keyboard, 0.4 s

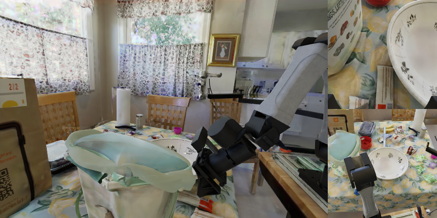R 136 337 422, -61 73 31, 36 -9 93, 47. Camera 405, 1 22 98, 100 -5 0

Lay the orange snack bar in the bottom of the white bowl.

> z2
